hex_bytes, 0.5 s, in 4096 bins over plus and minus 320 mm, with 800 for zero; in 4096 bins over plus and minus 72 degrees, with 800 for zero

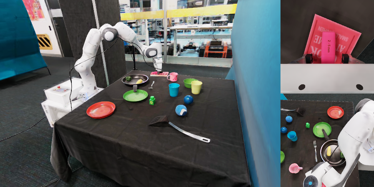R 136 519 1432, 0 100 0, -11 0 99, 56. Camera 548, -3 46 89, 100 7 0

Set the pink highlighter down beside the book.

8048018127FD8047FE56A
